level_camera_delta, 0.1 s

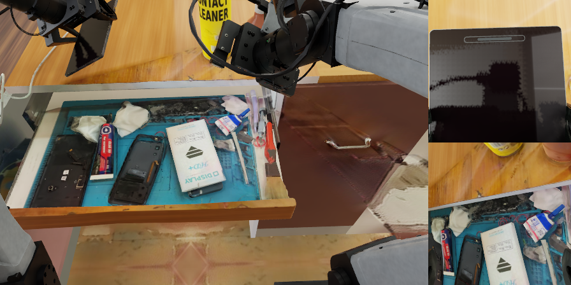R 36 350 435, -42 70 57, 86 50 2, 98. L -255 354 586, 40 73 55, 88 -48 0, 95. Camera 545, -2 79 62, 100 2 0

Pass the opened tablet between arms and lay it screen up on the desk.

R524511503505513471501 L476512517494505527459
